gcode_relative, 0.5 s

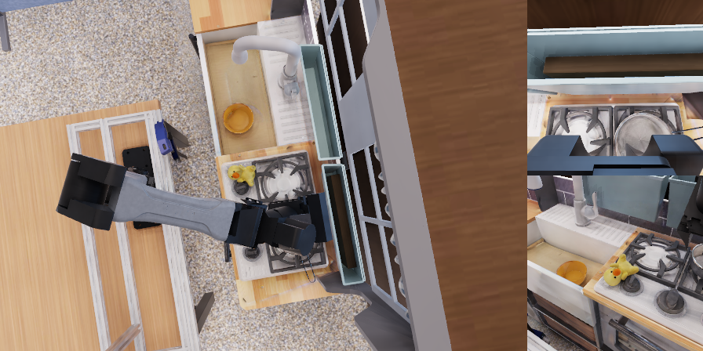R 343 -129 63, 57 0 -82, -1 -100 -1, 28. Camera 291 -72 962, 1 5 -100, 98 -17 0

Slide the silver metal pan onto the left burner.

G91 G1 X-0.1 Y-0.7 Z-15.3 A0.0 B-0.1 C0.0 S28.1
